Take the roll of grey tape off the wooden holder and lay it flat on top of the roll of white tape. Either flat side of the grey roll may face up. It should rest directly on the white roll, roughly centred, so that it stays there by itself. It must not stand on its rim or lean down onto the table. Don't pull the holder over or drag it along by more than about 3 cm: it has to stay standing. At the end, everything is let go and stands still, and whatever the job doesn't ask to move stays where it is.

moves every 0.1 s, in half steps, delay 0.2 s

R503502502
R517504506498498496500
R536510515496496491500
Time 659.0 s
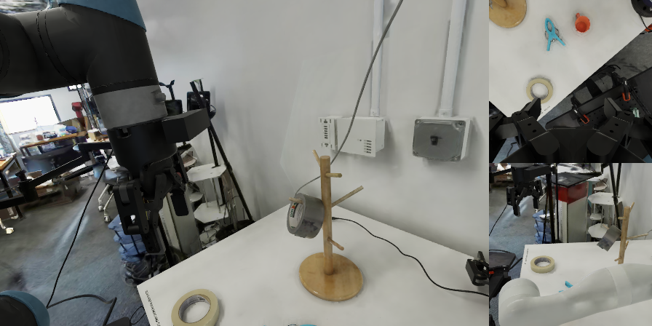C519 R470549328503600499490499400085

R559516526495494485500
R583524541492492479500
R602532555491490473500
R618540571491488469500
R628548589490486463500
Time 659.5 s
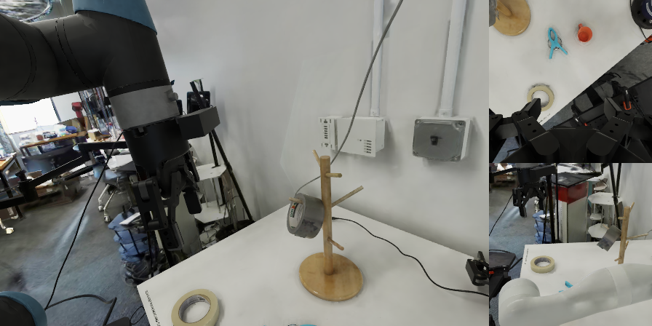C519 R479551331510599497493497400085

R631554608492486460500
R628560624492486455500
R622564639495486455500
R609566652497486451500
R592568661500488451500
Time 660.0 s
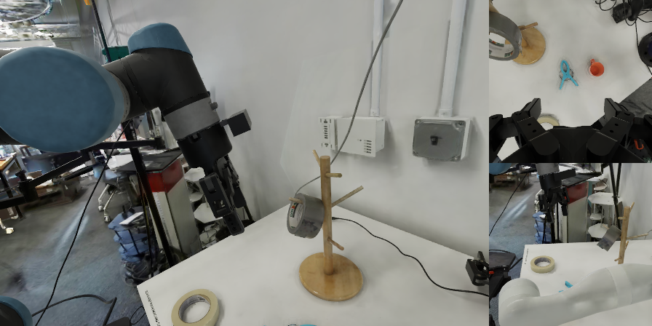C519 R497557344528596494499494400085

R575570665504488451500
R555570664506490452500
R536570660508490456500
R519566650510492457500
R504564636511492462500
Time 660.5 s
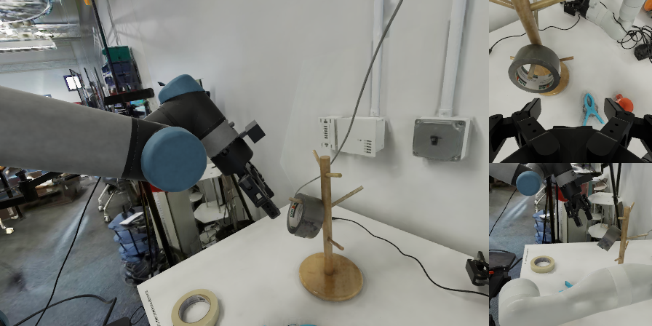C519 R512567370554584497505494400085

R493558620511494467500
R485550598510496471500
R483542578509496477500
R483532555508498484500
R486524534505498491500
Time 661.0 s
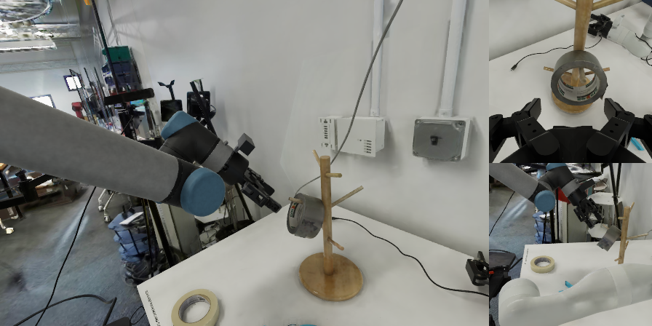C519 R513574387568573503507498400085

R490518520
R492512509
R495510504
R496508500
R496508500
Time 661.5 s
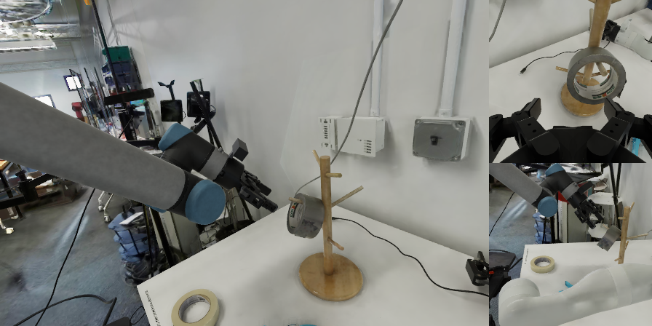C519 R511577393572569506508500400085

R496506500
R498506499
hold
hold
hold
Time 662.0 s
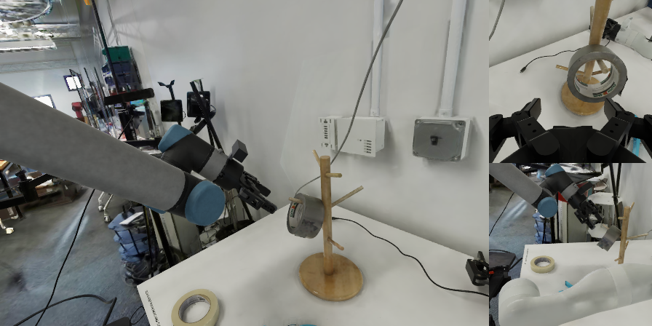C519 R511577393572570506508500400085

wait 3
R512500503501502491492
R523502505501502482492
R534504506501502475484
R543506507501502471484
R544508508501502468480
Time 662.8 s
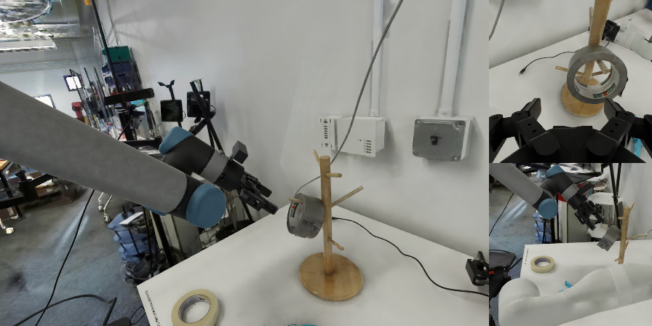C519 R513578393574566506507500400081

R545510506502502466484
R545512506500502465480
R545514506500502465483
R544516505500502472480
R544516505499500478483
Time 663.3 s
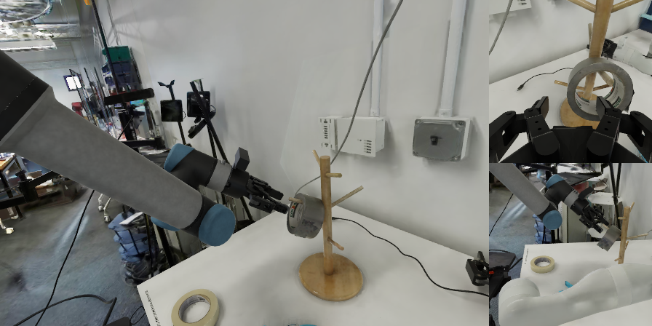C519 R519580394585553505506500400061

R542518504499500486479
R545518504500500493484
R541516502500500496483
R538516502499500497486
R531512503498500499489
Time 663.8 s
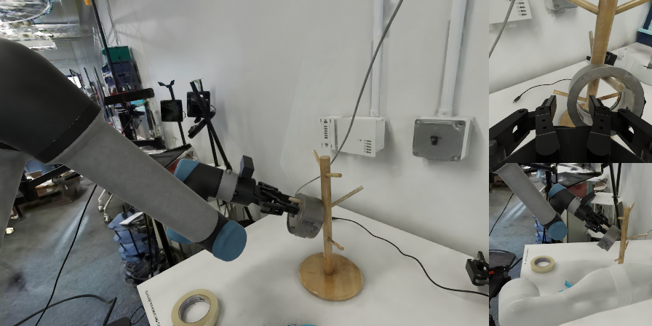C519 R525582395589545505505500400040

R525510501498500499493
R518506501498500499466
R513504501498500499469
R509500501500498500470
R504498500500498500471
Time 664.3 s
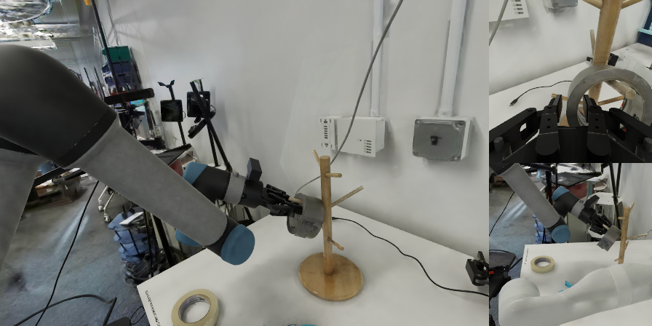C519 R529584395589545504505500400029

R504496500500498500479
R503496499498500499485
R496488500498500499485
R487480499498500499485
R478474498
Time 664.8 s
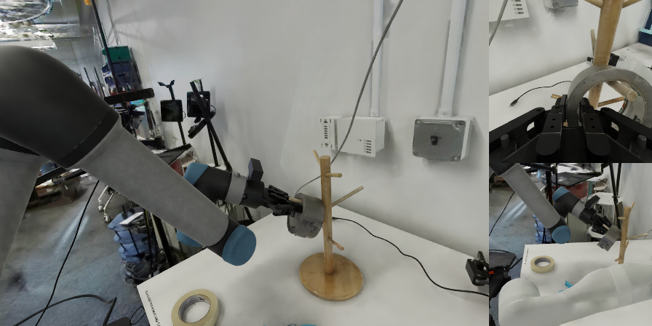C519 R529584395589545505505500400015

R471468499
R463466499
R463468499
R462468498
R461468499
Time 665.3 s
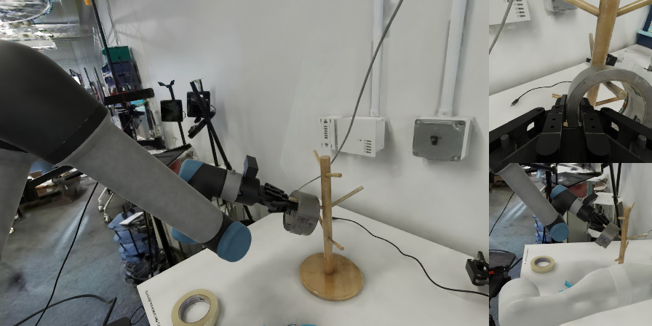C519 R526581395589545504505499400015

R459466498
R461468499
R461468499501500505490
R459468498500500512490
R459468498500500516490
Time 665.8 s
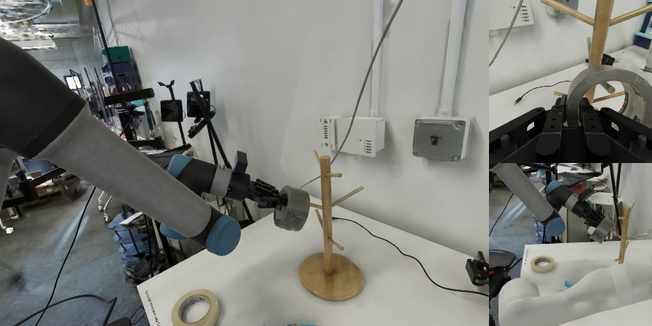C519 R520577394589545504505499400015

R461470499499500518490
R459470498499500521490
R459470498499500521490
R457468497500500523490
R459470498500500523490
